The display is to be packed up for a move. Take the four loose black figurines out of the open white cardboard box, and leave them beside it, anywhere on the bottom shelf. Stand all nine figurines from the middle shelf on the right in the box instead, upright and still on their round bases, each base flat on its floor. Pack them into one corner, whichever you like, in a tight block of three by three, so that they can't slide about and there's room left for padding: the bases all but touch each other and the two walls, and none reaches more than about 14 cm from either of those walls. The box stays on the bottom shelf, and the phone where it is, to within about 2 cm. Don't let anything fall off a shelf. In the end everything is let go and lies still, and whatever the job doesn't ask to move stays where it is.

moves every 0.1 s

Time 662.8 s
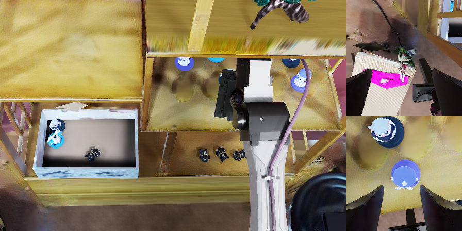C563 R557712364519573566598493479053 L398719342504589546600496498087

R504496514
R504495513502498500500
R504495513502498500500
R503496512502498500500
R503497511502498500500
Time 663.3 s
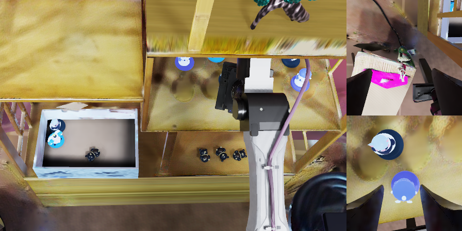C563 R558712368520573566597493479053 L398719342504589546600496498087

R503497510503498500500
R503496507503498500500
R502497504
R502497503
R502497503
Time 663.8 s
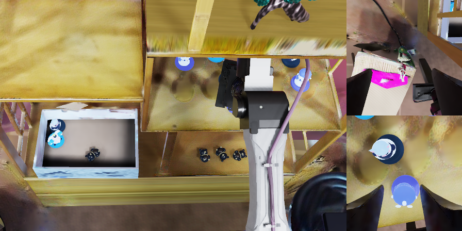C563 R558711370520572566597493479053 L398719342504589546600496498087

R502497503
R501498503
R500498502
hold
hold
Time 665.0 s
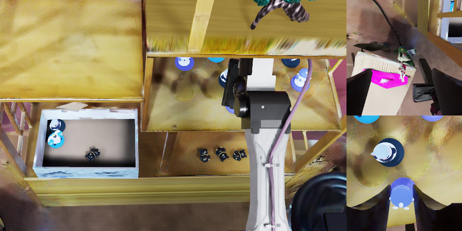C563 R559710371518571568598493481032 L398719342504589546600496498087

R500501499499500500483
R500501499499500500483
R501501499499500500483
hold
hold
R500499500500500500490
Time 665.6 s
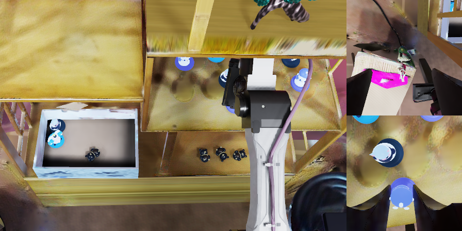C563 R559711371518571568598493480032 L398719342504589546600496498087

R500496501
R496493487501499500490
R492491473
R491491470502498500490
R486488464503496500490
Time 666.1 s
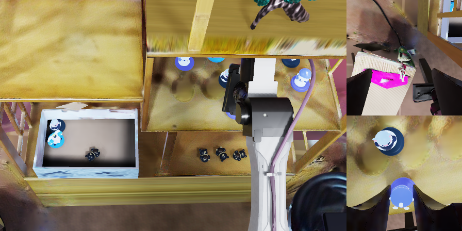C563 R558708365517571569598493482032 L398719342504589546600496498087

R481491462502495500490
R477497460500493500490
R477500460500493500490
R477505462500492500490
R476508463500491500490
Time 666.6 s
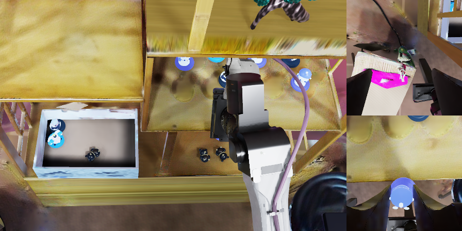C563 R548706350507570571600494497032 L398719342504589546600496498087

R474512466501490500490
R473515468501489499490
R473517472502488499490
R472518476504488500490
R471522479505487500490
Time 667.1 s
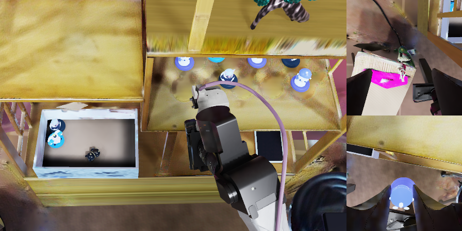C563 R534711338490568573598494519032 L398719342504589546600496498087

R471525481505487501490
R476523484505489501490
R476524487505489501490
R474525489505488501490
R471528492504488501490
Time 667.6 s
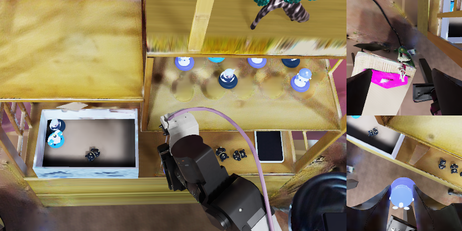C563 R520719333471561574592495540032 L398719342504589546600496498087

R470530494504488500490
R470530497504489500490
R470529498504489499490
R471528501503491499490
R470529504502492499490
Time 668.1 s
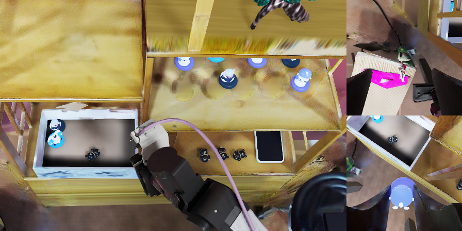C563 R505728333457555572584496553032 L398719342504589546600496498087

R469532508500493498490
R468533509500494497490
R468531511499495497490
R469530512499496497490
R471528516498498497490
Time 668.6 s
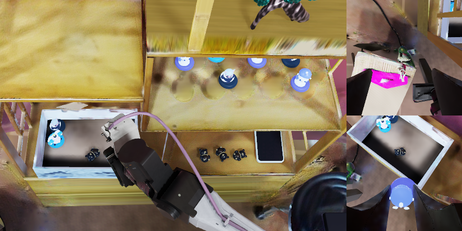C563 R491737341455555571582494557032 L398719342504589546600496498087

R471527517497500497490
R471524519498501498490
R468515521499502500490
R467510522499503501490
R467510522499504502490
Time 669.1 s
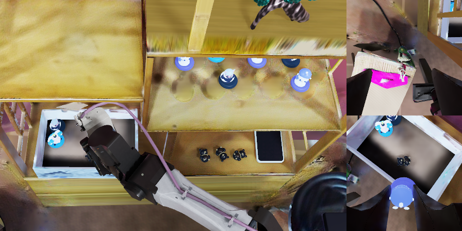C563 R478748349458561568582492557032 L398719342504589546600496498087

R467513522498506501490
R467514521497507500490
R467513520497507500490
R468516517496508500490
R468518515495508499490
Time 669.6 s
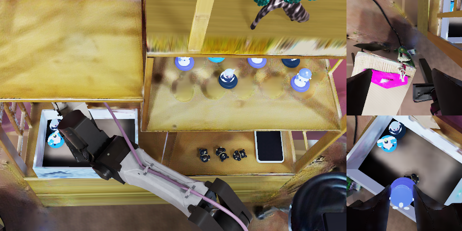C563 R465757359464566566585493553032 L398719342504589546600496498087

R473516511496507499490
R472518509495508498490
R470519509494508498490
R469520509494508498490
R475527504492508497490
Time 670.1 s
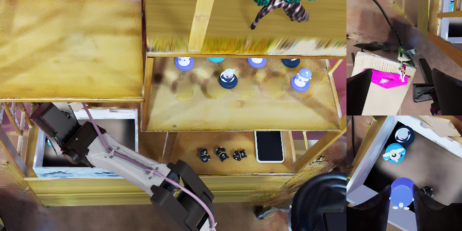C563 R454767363474575561588492547032 L398719342504589546600496498087

R481528501493508497490
R485524499494507498490
R489521498497506499490
R490517498499504500490
R491515498500503501490
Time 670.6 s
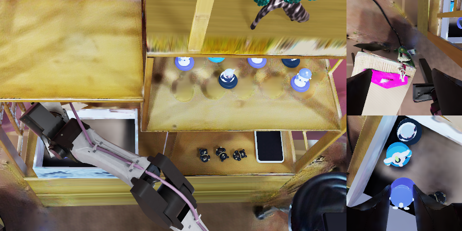C563 R451777364481580556590492543032 L398719342504589546600496498087

R491513499501503501490
R492511498
R493512498
R494512498
R495513497
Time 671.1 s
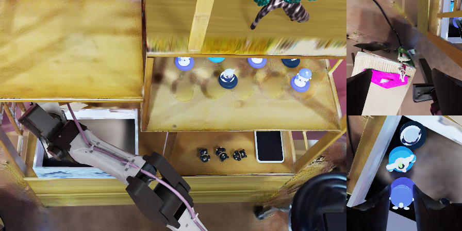C563 R449780364480580557590493542032 L398719342504589546600496498087

R496514496
R497513496
R499512495
R499510495
R500509495
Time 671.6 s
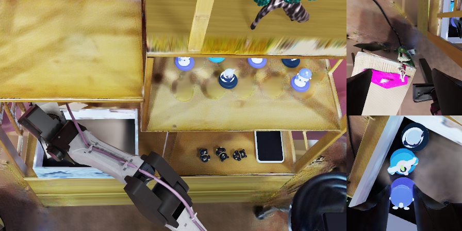C563 R448781365479580557591494542032 L398719342504589546600496498087

R500509495
R500509495
R501510495
R503509496
R503506498
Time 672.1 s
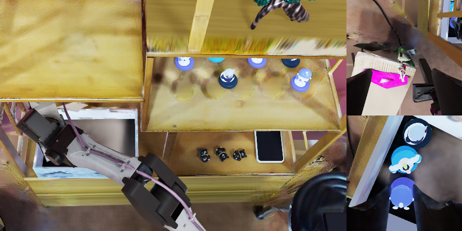C563 R448783363481580557591492541032 L398719342504589546600496498087

R502502500
hold
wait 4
R499503500499500499490
R498506499
R497508499498500499490
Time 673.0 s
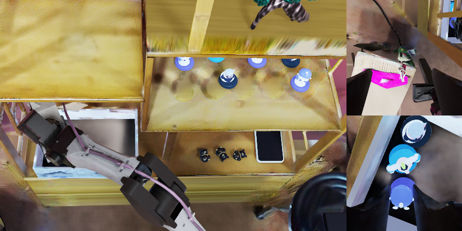C563 R449785363482580557591491540032 L398719342504589546600496498087

R496507499
R494502499499499500490
R493502499
R491501500
R490500501500499501490
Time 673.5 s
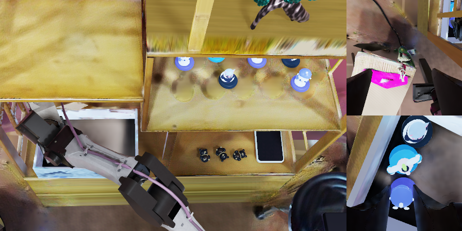C563 R448786363483580557591491540032 L398719342504589546600496498087

R491500501
R493501501
R493500501
R493500501
R493501501
R493500501
R495501500
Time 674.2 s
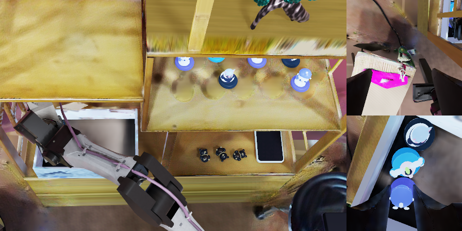C563 R447786364482580557591491540032 L398719342504589546600496498087

R496501499
R497501498
R498501498
R499501498
hold
hold
